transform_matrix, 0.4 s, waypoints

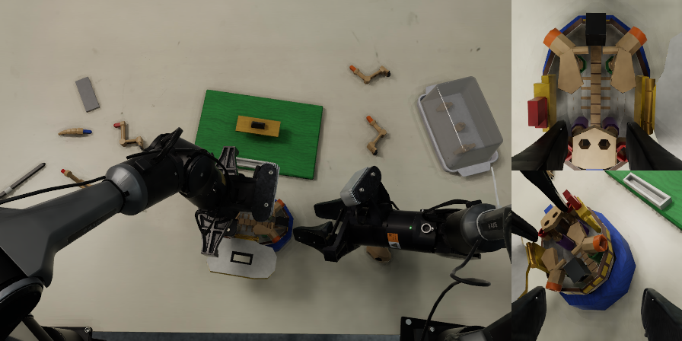R 197 -85 67, 20 83 -53, 65 -51 -56, 69. L 210 35 76, -2 -25 -97, -99 17 -2, 41. Camera 7 -7 865, 33 1 -94, 0 -100 -1
right matrix: 0.730 0.653 0.202 0.197 0.233 -0.515 0.825 -0.085 0.643 -0.555 -0.527 0.067; gripper: 0.069
left matrix: -0.169 -0.985 -0.023 0.210 -0.953 0.170 -0.252 0.035 0.252 -0.021 -0.968 0.076; gripper: 0.041

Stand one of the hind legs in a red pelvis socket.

right matrix: 0.730 0.653 0.202 0.198 0.231 -0.514 0.826 -0.086 0.643 -0.557 -0.526 0.068
left matrix: -0.158 -0.987 -0.019 0.212 -0.955 0.158 -0.253 0.041 0.253 -0.021 -0.967 0.100; gripper: 0.042
